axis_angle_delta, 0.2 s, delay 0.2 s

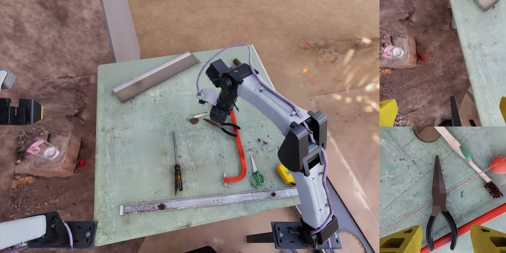R 412 -131 101, 14 8 -99, 90 -43 9, 43. L 278 441 313, 48 1 -88, -1 -100 -1, 94. Camera -26 -18 782, 49 0 -87, 0 -100 0

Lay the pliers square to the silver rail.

right position: -0.3 0.3 -4.8; rotation: -0.52 0.83 0.19 2.6; gripper: 4.4
left position: 0.0 0.0 0.0; rotation: -0.04 -1.00 0.08 0.1
